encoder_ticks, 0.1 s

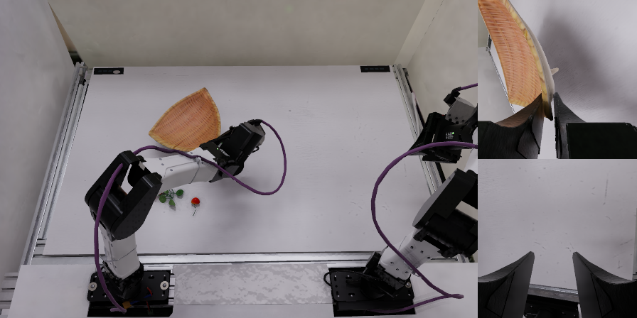R joints -38 92 82 -63 -29 -18, 297 -436 181, 49 24 -84, -15 -93 -35, 45. L joints -47 105 66 -12 -43 25, 375 103 107, 81 15 -57, -44 -49 -75, 11. Camera -183 24 963, 51 0 -86, 0 -100 -1
1621,3098,2985,1329,1716,1840,45,1517,3238,2796,1906,1559,2335,11

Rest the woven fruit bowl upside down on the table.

1621,3098,2985,1329,1716,1840,46,1540,3141,2844,1877,1657,2260,0
